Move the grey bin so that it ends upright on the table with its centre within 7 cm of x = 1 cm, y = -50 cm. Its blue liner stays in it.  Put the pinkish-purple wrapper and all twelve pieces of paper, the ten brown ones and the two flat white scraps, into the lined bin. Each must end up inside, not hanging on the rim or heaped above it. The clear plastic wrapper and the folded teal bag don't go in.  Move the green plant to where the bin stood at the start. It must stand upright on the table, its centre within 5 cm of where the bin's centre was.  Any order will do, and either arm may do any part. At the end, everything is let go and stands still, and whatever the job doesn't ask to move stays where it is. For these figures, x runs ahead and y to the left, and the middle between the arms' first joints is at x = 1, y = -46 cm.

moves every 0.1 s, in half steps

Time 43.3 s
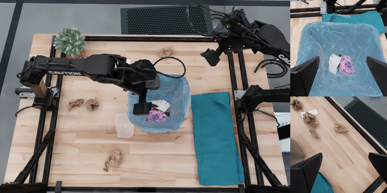C571 R558696367455582535562501578079 L508689314563577496494500400079

L427450508
L425450509499500503500
L453470504
L484490501
hold
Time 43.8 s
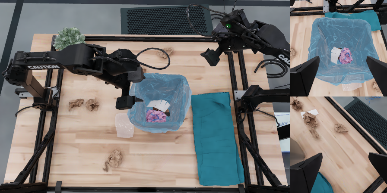C571 R558696367455582535562501578079 L495679315563578496495500400079

hold
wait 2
L494508502499498503500
L474526504499496510500
L451552512498494520500
L424572515498490530500
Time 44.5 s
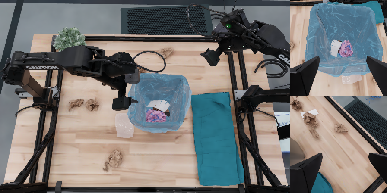C571 R558696367455582535562501578079 L488686317555583497497499400079

L402588517496488538500
L383598517496486543500
L369602517496484545500
L361598516497484544500
L359590513497484544500
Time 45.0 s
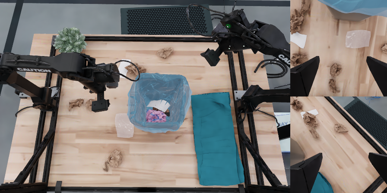C571 R558696367455582535562501578079 L460708320525597500509497400079

L370580511498486539500
L387566508500488533500
L413548505500490526500
L447526503501494516500
L479510501499498506500
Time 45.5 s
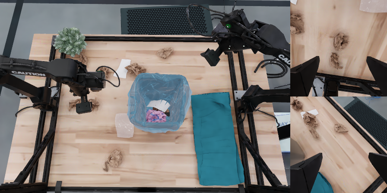C571 R558696367455582535562501578079 L434722322499600500519500402079

L496502500
hold
hold
hold
L502526499500494500500
L504554500500486500500
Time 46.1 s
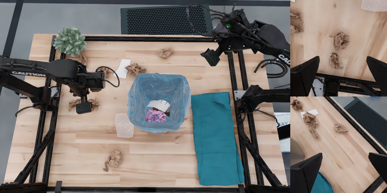C571 R558696367455582535562501578079 L434725322499600500522500402079

L504570500500484500500
L504570500500484500500
L503568501500492500500
L500568500
L500568500
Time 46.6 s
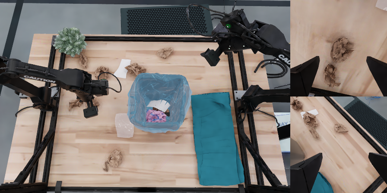C571 R558696367455582535562501578079 L435741322499600500530500405079

L500566500
L500560500
L498558501
L500532500500500500460
L500510500500500500460
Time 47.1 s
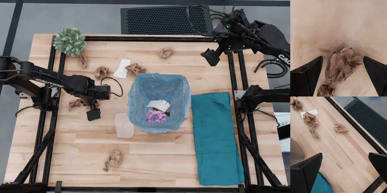C571 R558696367455582535562501578079 L435755322500600500530500405058

L502500499500500500460
L503500501500500500460
L503500501500500500463
L500500500500500500463
L500500500500500500463
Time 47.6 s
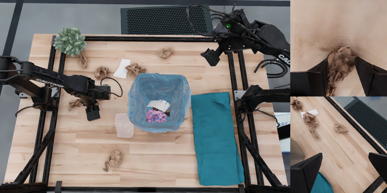C571 R558696367455582535562501578079 L435755322499600500530500405038

L500460500
L500420500
L498398501
L494400499
L500438500
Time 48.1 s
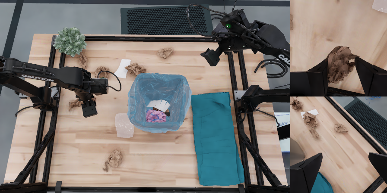C571 R558696367455582535562501578079 L435736322499600500530500405038

L500480500
hold
hold
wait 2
L528466499503504489490
L558430494503510479490
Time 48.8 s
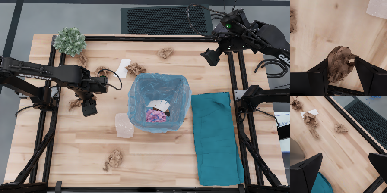C571 R558696367455582535562501578079 L438730322503600500528499404038

L573410492503512475490
L573410492503514475490
L573412492503512475490
L571412493505512473490
L571412493505514473490
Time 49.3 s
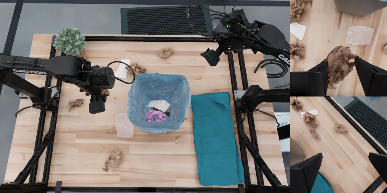C571 R558696367455582535562501578079 L457708320526597501517497402037

L573412492503514475490
L576420493502514473490
L577426491503514472490
L573446492502512477490
L567460493502508485490
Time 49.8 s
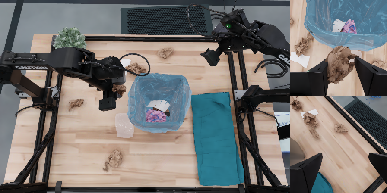C571 R558696367455582535562501578079 L476691318545589500505497400037

L564474493503504489490
L566478492502504492490
L568486492500504493490
L568490492501504490490
L568496492501504490490
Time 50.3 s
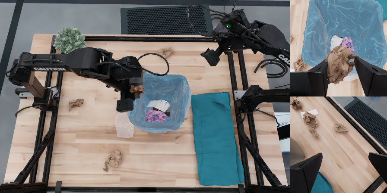C571 R558696367455582535562501578079 L493688316552585499501498400037

L570498491502504492490
L570502491502504492490
L568504492501504490490
L564518493500506488490
L560530493501506487490
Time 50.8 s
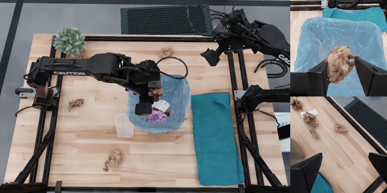C571 R558696367455582535562501578079 L509690314559581497497498400037

L546550495503506489490
L534558498501504490490
L518538498501502494527
L506510498501502497527
L498498501500500500524
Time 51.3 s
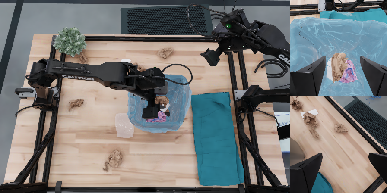C571 R558696367455582535562501578079 L515699313563578496494500400059

L498500501500500500506
hold
hold
hold
L494462509
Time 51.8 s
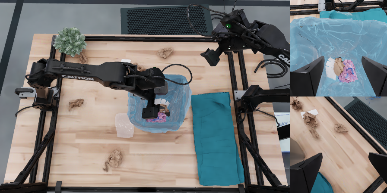C571 R558696367455582535562501578079 L515698313563578496494500400062

L490424518500498500500
L479414542500490500518
L470426557500486500518
L479462542500490500512
L492486514
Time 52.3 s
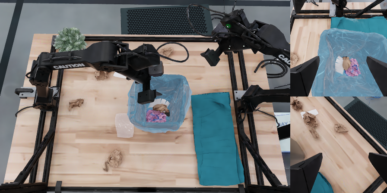C571 R558696367455582535562501578079 L510682322563577500501500400079

hold
hold
hold
hold
L499502524500494500500
L491502584500482500500
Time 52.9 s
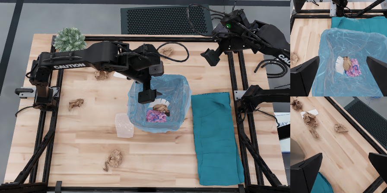C571 R558696367455582535562501578079 L510683323563577501501500400079

L476502650500466500500
L459500682500458500500
L451502666500460500500
L459500611500472500500
L481500545500488500500
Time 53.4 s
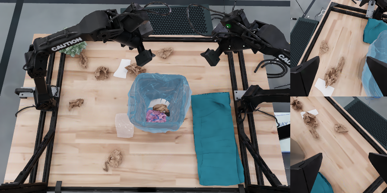C571 R558696367455582535562501578079 L501684361560578520532500405079

L495498508
hold
hold
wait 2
L499514503500502504500
L496552512502510522500
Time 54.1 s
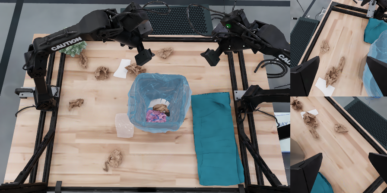C571 R558696367455582535562501578079 L501685362558579520531501405079

L488602522503520543500
L475638528501528558500
L462650526498536565500
L451646524493538564500
L446628520489536557500
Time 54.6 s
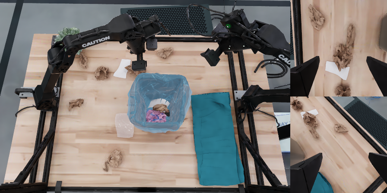C571 R558696367455582535562501578079 L493715367521597509504508400079

L451598512487530546500
L467560504489520528500
L487524501495508510500
L498504501
hold
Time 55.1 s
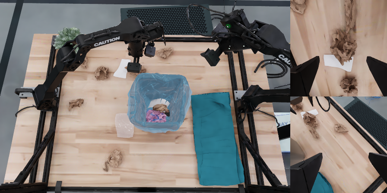C571 R558696367455582535562501578079 L486729369500600500489500401079

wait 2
L503526493
L505552490
L505568492
L503566493
L502564499
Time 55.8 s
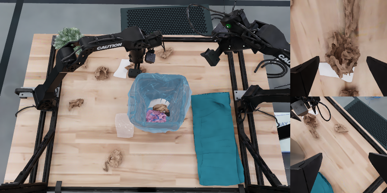C571 R558696367455582535562501578079 L486742367500600500489500401079

L503564501
L501560502
L500554500
L500530500500500500460
L500512500500500500460
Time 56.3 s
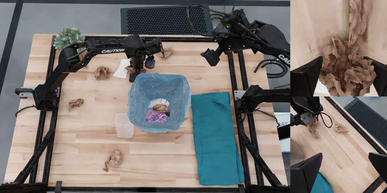C571 R558696367455582535562501578079 L487754367500600500489500401061

L502502499500500500460
L500500500500500500460
L500500500500500500460
L500500500500500500460
L497460499
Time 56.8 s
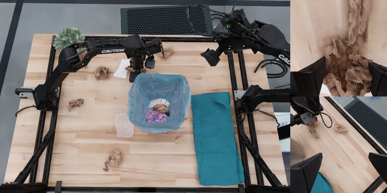C571 R558696367455582535562501578079 L487753367500600500489500401054

L497422499
L499398498
L497396499
L498438501
L500480500
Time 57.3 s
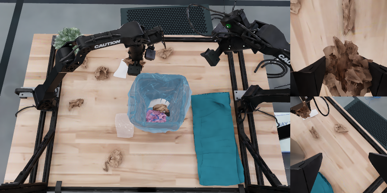C571 R558696367455582535562501578079 L486733367500600500489500401054

hold
hold
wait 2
L507460484499500487490
L513422468497500473490
L518400461496498464490
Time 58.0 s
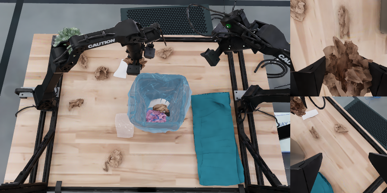C571 R558696367455582535562501578079 L488724363512599499489501401054

L519400459496498464490
L518404461496498467490
L518400461495498465490
L520402461496498464490
L521404458496498464490
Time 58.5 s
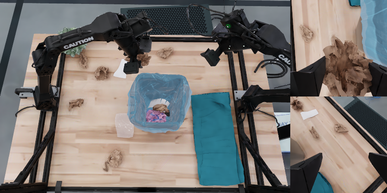C571 R558696367455582535562501578079 L493700354541591497492500400054

L523418457496496464490
L525432453495496463490
L529452449497498476490
L528464447499500491490
L530472443
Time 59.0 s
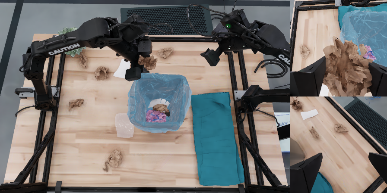C571 R558696367455582535562501578079 L500685341558581496493500400054

L530484443499500498490
L533492444
L533498444501500497490
L535500443500500496490
L533502444
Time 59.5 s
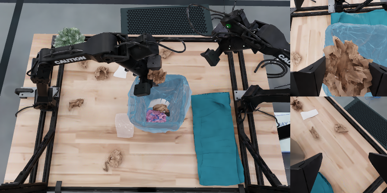C571 R558696367455582535562501578079 L509684327560580496493500400054

L531510445500500496490
L531520448
L527540457501500497490
L521550463498500497490
L514560477
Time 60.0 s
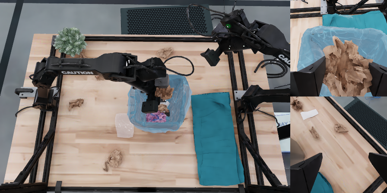C571 R558696367455582535562501578079 L515693315562578495493500400054

L508562483501498497490
L505536492501498497526
L502512496499500498526
L500496500499500498522
L500498500500500500505
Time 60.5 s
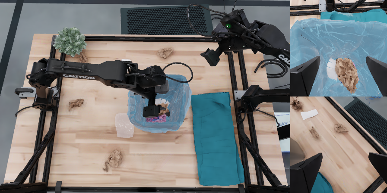C571 R558696367455582535562501578079 L516699314563577496494500400077

hold
hold
hold
L492464510
L485430517
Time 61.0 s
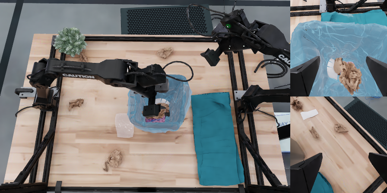C571 R558696367455582535562501578079 L515695315563578496494500400078

L470424535501492497500
L458436550500486496500
L453448560501482497500
L452446563501482497500
L451446561500484496500
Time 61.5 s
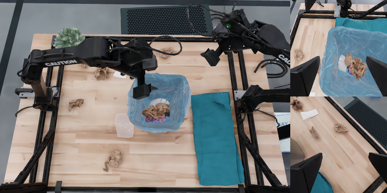C571 R558696367455582535562501578079 L505679328565576504506500400078

L450444560500486496500
L451446561500484496500
L451446561501484497500
L471468537501492497500
L490488511
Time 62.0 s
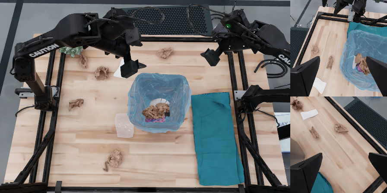C571 R558696367455582535562501578079 L494667342567574512518500402078

hold
hold
hold
hold
L502532522502498511500
L503618581505494537500
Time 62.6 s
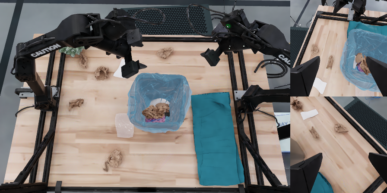C571 R558696367455582535562501578079 L495672344563576512518501402078

L484716647504492566500
L437780681495492586500
L446680612492496555500
L418662594484498550500
L395666585477498550500
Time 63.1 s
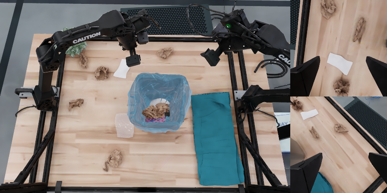C571 R558696367455582535562501578079 L484716372521597510520506402078

L396650571477496545500
L450566526489498521500
L494506502
hold
hold
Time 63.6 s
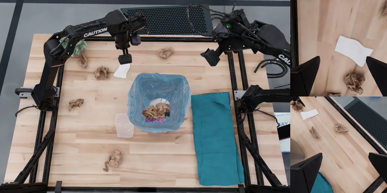C571 R558696367455582535562501578079 L470737382499600500520500402078

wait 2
L500502496499486498500
L498504489499472498500
L499504487500462500500
L499504487500462500500
L499506487498462501500
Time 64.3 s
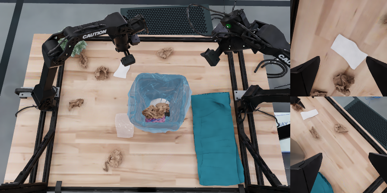C571 R558696367455582535562501578079 L470738379500600500544500410078

L496506486498462501500
L496504486498462501500
L498506485498462501500
L500504488499462498500
L497504488499462498500
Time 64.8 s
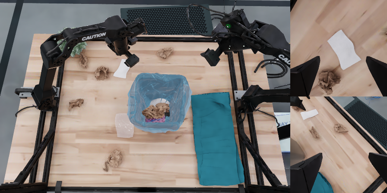C571 R558696367455582535562501578079 L469739376500600500571500429078

L500506488500462500500
L500508488500464500500
L499508491500464500500
L497508492498464501500
L499522491498474501500
